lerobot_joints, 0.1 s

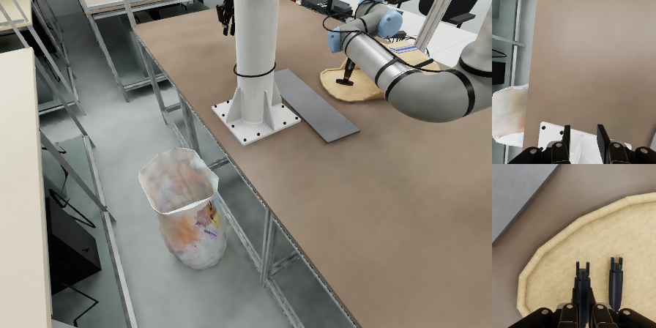R joints 29 -47 89 -91 109 -55, 406 -65 55, 0 0 -100, 81 58 0, 11. L joints 9 -95 -153 -69 -95 166, 11 247 238, -26 2 -97, 96 12 -25, 33. Camera -474 -682 634, 34 57 -75, 85 -52 -2
{"right_j1.pos": 29.2, "right_j2.pos": -46.6, "right_j3.pos": 89.2, "right_j4.pos": -91.0, "right_j5.pos": 108.6, "right_j6.pos": -55.4, "right_grip.pos": 13, "left_j1.pos": 9.2, "left_j2.pos": -94.7, "left_j3.pos": -152.6, "left_j4.pos": -68.6, "left_j5.pos": -94.9, "left_j6.pos": 165.8, "left_grip.pos": 37}

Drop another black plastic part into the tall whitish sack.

{"right_j1.pos": 30.0, "right_j2.pos": -46.2, "right_j3.pos": 92.3, "right_j4.pos": -94.5, "right_j5.pos": 109.2, "right_j6.pos": -56.1, "right_grip.pos": 0, "left_j1.pos": 9.2, "left_j2.pos": -94.7, "left_j3.pos": -152.6, "left_j4.pos": -68.6, "left_j5.pos": -94.9, "left_j6.pos": 165.8, "left_grip.pos": 37}
